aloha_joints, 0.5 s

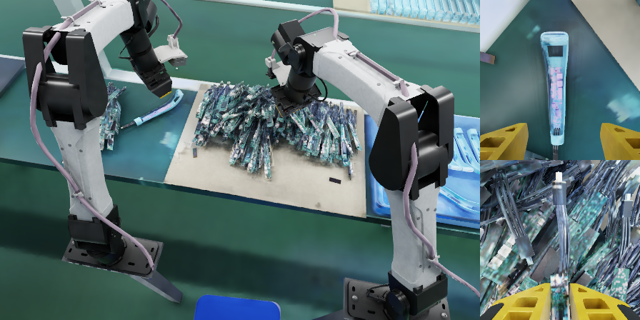R joints 36 128 116 -64 5 -2, 407 -33 112, 24 8 -97, 59 -80 8, 12. L joints 4 122 106 -71 5 46, 425 325 103, 5 -8 -100, -68 -73 2, 52. Camera -122 -5 718, 50 10 -86, 18 -98 0
[0.063, 2.136, 1.854, -1.244, 0.089, 0.809, 0.55, 0.623, 2.232, 2.022, -1.119, 0.079, -0.028, 0.12]

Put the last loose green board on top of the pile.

[0.047, 2.217, 1.881, -1.202, 0.060, 0.829, 0.54, 0.592, 2.253, 2.048, -1.080, 0.073, -0.027, 0.00]
